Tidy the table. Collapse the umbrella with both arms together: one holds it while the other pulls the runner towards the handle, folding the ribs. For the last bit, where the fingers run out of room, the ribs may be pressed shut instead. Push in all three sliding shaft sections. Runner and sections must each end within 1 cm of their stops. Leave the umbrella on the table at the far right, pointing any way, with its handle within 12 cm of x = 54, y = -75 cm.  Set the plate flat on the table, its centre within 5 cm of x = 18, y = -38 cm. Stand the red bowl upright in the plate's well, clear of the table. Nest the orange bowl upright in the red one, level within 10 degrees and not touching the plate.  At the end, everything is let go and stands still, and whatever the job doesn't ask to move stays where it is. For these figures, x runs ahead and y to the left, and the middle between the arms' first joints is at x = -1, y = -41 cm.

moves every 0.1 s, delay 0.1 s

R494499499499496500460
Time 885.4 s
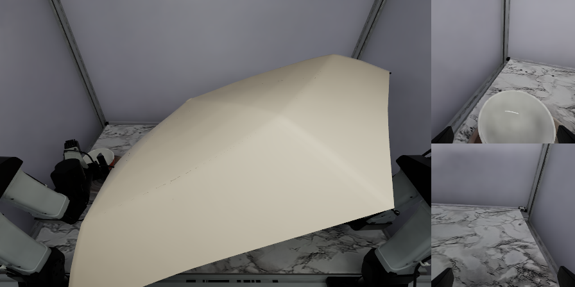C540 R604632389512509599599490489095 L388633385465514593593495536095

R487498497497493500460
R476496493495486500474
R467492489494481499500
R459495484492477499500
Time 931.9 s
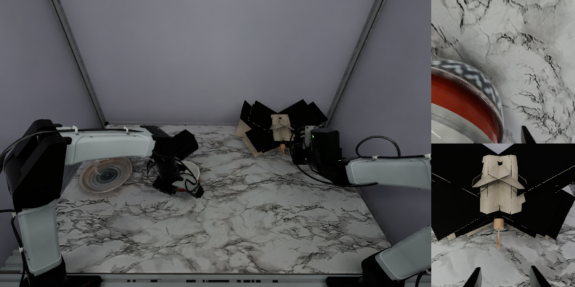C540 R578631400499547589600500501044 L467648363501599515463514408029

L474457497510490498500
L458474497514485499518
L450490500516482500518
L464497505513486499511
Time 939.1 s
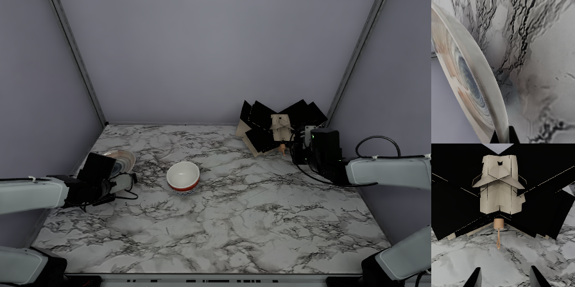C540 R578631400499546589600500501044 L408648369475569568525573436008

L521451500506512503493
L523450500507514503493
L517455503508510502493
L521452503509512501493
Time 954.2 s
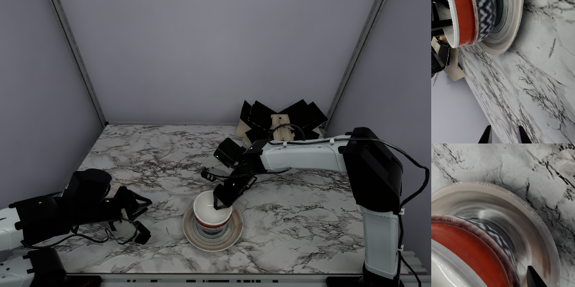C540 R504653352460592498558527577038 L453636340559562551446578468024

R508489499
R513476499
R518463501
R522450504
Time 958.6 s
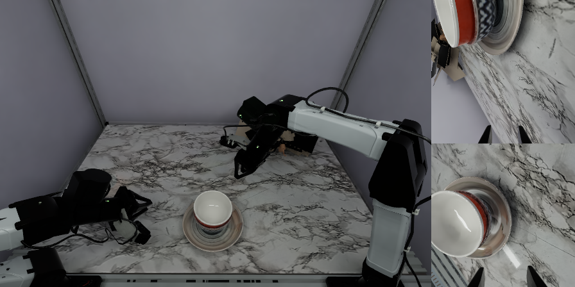C540 R520626362463593497558526577038 L453636340559562551446578468024

hold
hold
hold
hold
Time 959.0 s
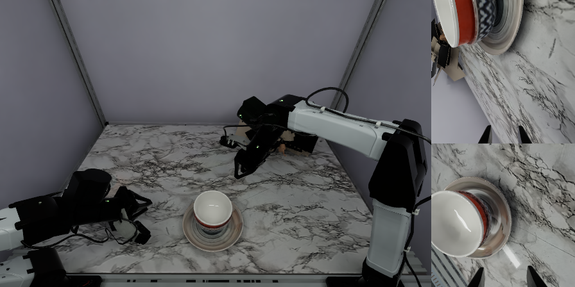C540 R520626362463593497558526577038 L453636340559562551446578468024

done
